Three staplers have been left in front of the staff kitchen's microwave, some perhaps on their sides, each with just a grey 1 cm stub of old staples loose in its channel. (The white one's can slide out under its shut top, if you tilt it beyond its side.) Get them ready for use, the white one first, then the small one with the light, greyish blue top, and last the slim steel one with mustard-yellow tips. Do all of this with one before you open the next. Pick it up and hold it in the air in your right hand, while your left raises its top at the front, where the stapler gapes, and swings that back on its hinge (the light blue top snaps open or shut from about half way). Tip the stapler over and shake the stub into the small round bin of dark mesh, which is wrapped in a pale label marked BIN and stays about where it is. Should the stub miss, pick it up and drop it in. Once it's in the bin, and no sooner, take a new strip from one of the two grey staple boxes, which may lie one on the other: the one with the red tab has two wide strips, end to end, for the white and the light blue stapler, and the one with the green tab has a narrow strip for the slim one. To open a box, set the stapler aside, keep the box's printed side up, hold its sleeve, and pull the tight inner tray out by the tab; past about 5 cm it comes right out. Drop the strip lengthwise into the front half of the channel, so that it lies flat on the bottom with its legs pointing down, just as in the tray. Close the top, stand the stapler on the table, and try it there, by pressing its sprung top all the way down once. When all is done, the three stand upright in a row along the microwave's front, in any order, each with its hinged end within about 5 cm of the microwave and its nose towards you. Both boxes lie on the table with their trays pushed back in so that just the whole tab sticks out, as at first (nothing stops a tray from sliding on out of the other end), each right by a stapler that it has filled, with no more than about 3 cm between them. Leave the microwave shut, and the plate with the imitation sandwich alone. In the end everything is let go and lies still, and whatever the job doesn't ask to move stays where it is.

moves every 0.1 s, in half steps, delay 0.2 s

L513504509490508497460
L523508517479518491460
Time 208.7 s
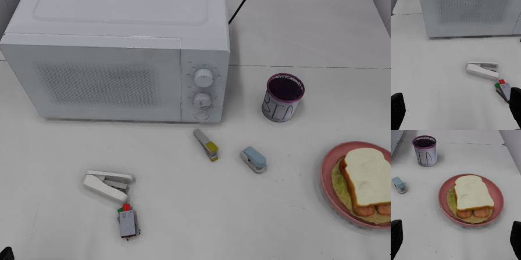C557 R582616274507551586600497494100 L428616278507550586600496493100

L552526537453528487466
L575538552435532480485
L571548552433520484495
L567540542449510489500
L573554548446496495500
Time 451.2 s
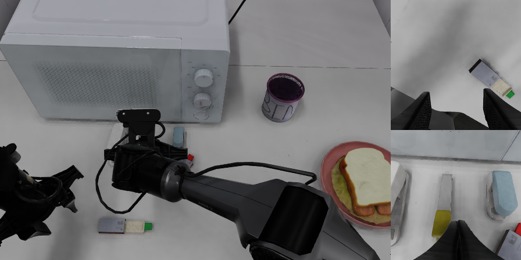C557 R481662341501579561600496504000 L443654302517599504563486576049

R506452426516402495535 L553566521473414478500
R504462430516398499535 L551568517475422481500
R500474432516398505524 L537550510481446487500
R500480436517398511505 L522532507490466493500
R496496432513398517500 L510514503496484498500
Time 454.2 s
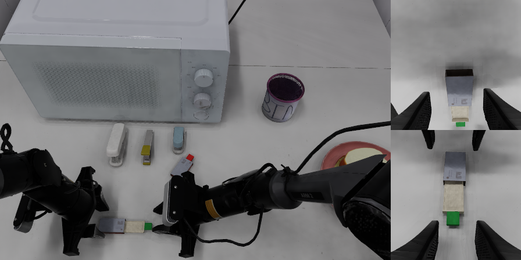C557 R482672307425566502502500600034 L456672305530595498502501600049

R482528495 L508526498
R486524497 L504516494
R492520496 L502508492
R498516496 L499506490
R500516496 L499504490
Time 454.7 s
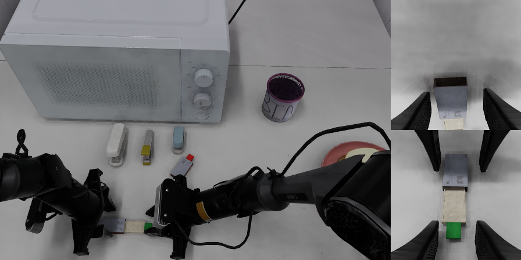C557 R478675306424565501502501600034 L458677307530595500502499600049

R500516498 L499504490
R500516498 L500502494
R502512498
R502508498502502498472 L500500498500502498473
R502504500502502500472 L500502498500500500473
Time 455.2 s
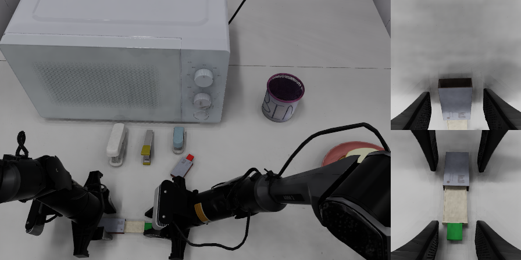C557 R478676306424566501502501600034 L458677306530595499502500600049

R502504498500500500486 L500500500500500500487
R504504496498500498494 L498500500500500500493
R504504496498500498494 L498500500500500500493
R504504496498500498494 L498500500500500500493
R504504498
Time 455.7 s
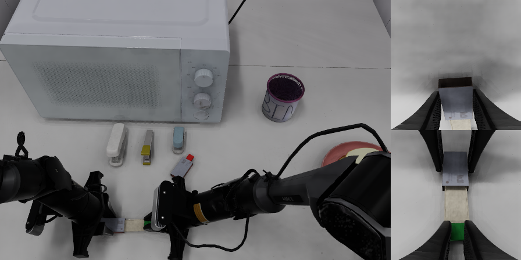C557 R477676307424565502503500600012 L458677306531595499503500600030

R504504498
R502502498
R502502498
R502502498
hold
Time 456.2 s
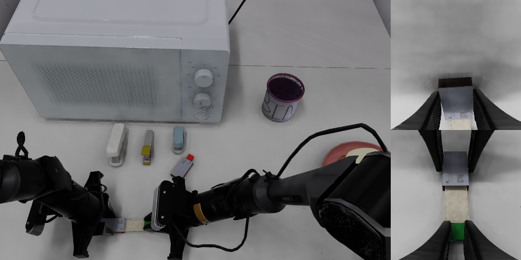C557 R477676306424566502503500600012 L458677306531595499503500600030

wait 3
R498502500
R494502500
R482502499
R472500500
R464500502
R460500502
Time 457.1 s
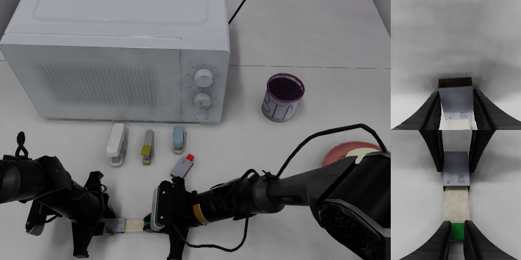C557 R477676306425566502503500600012 L458677306531595499503500600030

R460500502
R460498504
R466498504
R470500504
R478500503
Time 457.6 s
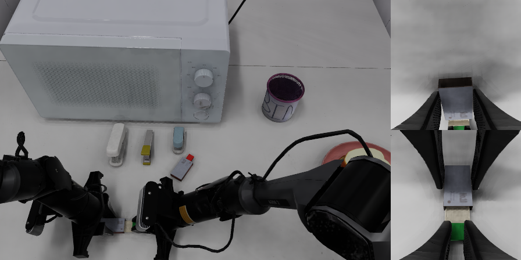C557 R471676306425566502503500600012 L458677306531595499503500600030

R484500503
R488500503
R490500503
R490500503
R490500503
R492500502
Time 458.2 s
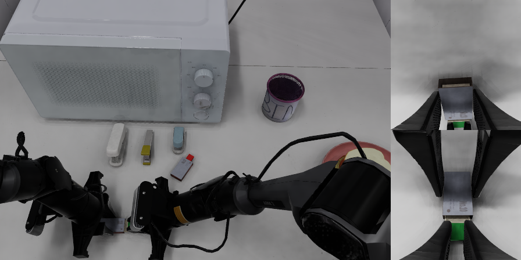C557 R469676306425567502503500600012 L458677306531595499503500600030

R494500502
hold
hold
hold
hold
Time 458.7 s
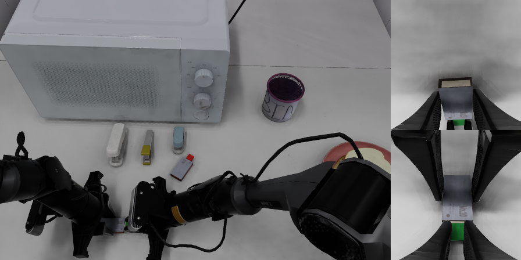C557 R467676306425566502502500600012 L458677306531595499503500600030

R500500500500500502516 L500490500
R502500502500500502516 L502480500
R506494502500500502510 L500468500
R508484502 L500460500
R522474501 L502466504
R536462498 L504476508
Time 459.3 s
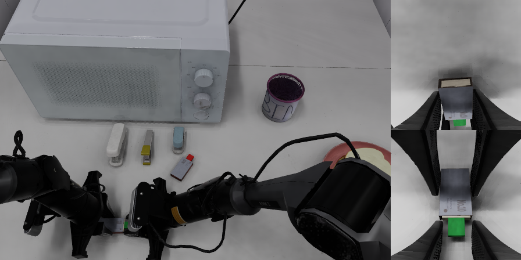C557 R468677306425566502503501600027 L458675305530595498502501600030

R548450501504502500500 L505482510
R552444501506506500500 L505486512
R574432502514518495500 L507484516510516499490
R597426506521530489500 L509482517514528501490
R619418509529540482500 L511478523524556505504
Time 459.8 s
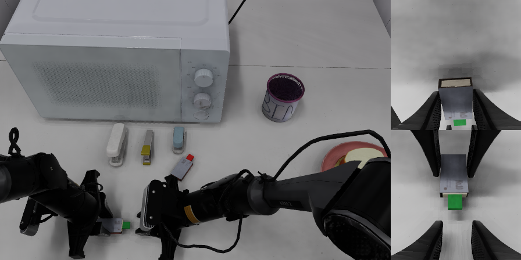C557 R475672305427568504505499600027 L458673304530595498502502600030

R631416510533544478500 L516474527530578506500
R636416504527546476500 L518474527535594508490
R640418502523546475500 L518474527537600510490
R638424502509548475500 L516474525535602512504
R598450498501534484500 L513478519525572509500
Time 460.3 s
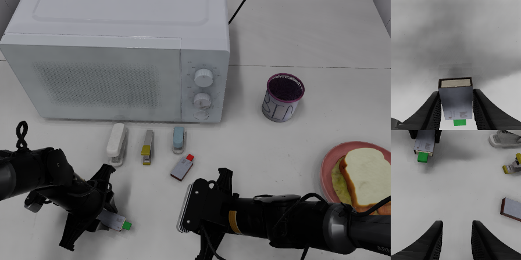C557 R501656307444574537531477592027 L459671307526596500543488589030

R602454492493534484500 L513478519525572509490
R620452489479544489500 L513478521527580510490
R644444489471554492500 L516476525531596512504
R650448489458562501500 L516474527531602514500
R647452487452566507500 L518476525529604516490
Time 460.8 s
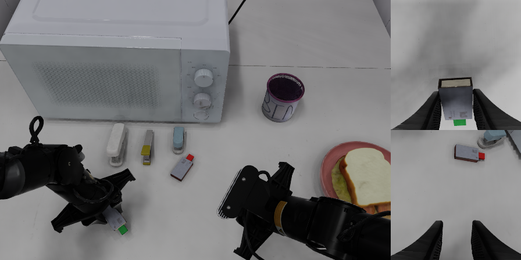C557 R525645306469582548554474580027 L460669310521598502585481549030

R623462487459558512500 L518476525529604516490
R599470484467548516500 L517478523527604518504
R558480491483530511500 L515480523525604521500
R528484496494514508500 L515480523525604521500
R510486501502506504500 L515482523523604523500
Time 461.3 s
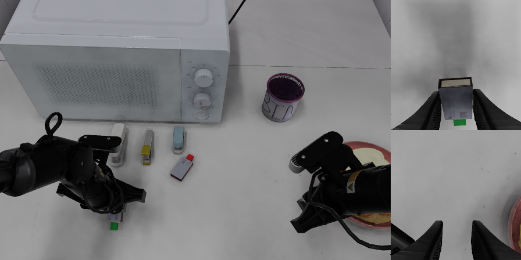C557 R552639304483594530584498554027 L462667313514599507597488478030

R504486506506502504500 L515484523521602523490
R502486506506502504500 L516484525520602525504
R502486506506502504500 L516484525520602527500
R502486506506502502500 L515484523518602527490
R502488506 L515486523518602529490
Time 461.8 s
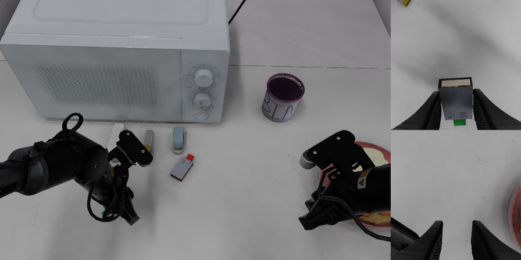C557 R554638303482594528586501550027 L464665316506599513559507419030

R500494504 L518486525516602529504
L518486525516602531500
L518486525514602533500
L518486525512600535490
L518488527510600535504
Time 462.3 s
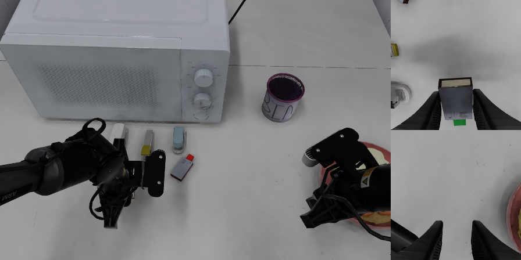C557 R554637304482594530587501550027 L467664320499598521482520404030

L518490527510600537500
L520494533508596538500
L522500537506590538490
L523522547502564530490
L521542553497542524504
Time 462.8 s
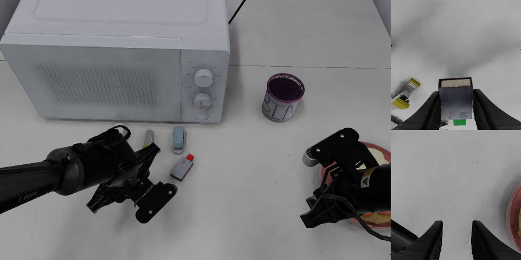C557 R554637304482594530587501550027 L469664324492596528422511439030

L515550543497520516500
L510548531499510510500
L505536522500504506500
L507526518
L511512517506500498500
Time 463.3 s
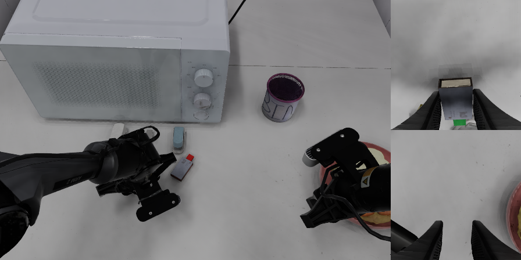C557 R554637304482594530587501550027 L471675329485596525411498454030

L513504517506500496500
L511500515506502498490
L509500513504502498504
L509500512
L509500512504502498490
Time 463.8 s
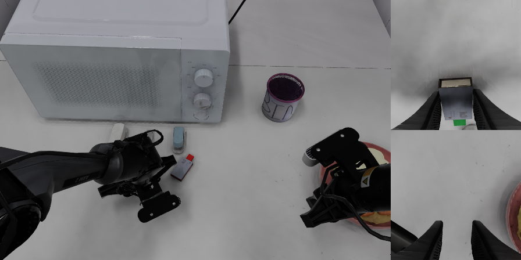C557 R554637304482594530587501550027 L471677330484595526411498454030

L509500512
L509500510504502498504
L506500508
L506500506
L504500502
